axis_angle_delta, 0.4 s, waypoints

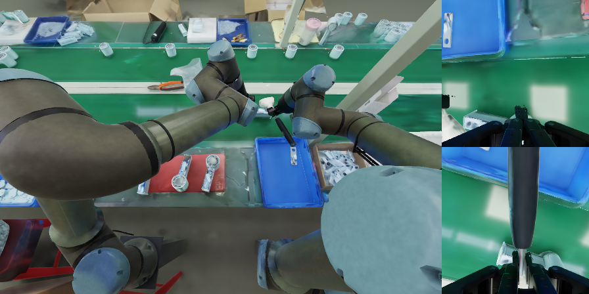R 584 -224 120, 31 11 -94, -34 94 0, 9. L 589 -87 121, 0 -34 -94, 0 94 -34, 1. Camera 108 4 760, 43 1 -90, 3 -100 0

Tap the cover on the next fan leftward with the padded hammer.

right position: 0.0 0.0 0.0; gripper: 0.0
left position: -12.2 6.7 0.0; rotation: -0.39 0.68 0.62 0.1; gripper: 0.0
